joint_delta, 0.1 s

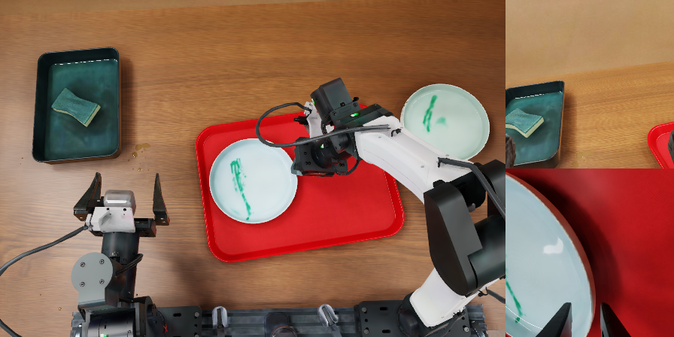R joints 23 106 63 -38 -23 21, 298 -54 50, -2 41 -91, 6 -91 -41, 20. L joints 6 1 0 -5 8 7, 242 258 185, 100 -2 -9, -3 -100 -9, 97. Camera 41 43 888, 30 0 -95, -3 -100 -1

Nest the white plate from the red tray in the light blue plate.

R506508483519506509501
